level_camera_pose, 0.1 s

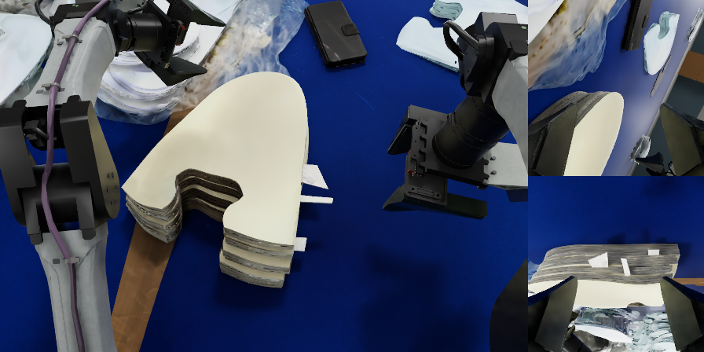R 168 559 323, -16 99 3, -21 0 -98, 87. L -110 584 599, 64 55 54, 43 -84 34, 87. Camera 711, -2 86 50, 100 2 0
R542640331484599503479500402087 L472646400564555554543416534087

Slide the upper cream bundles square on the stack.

L481651400570555546544416532087
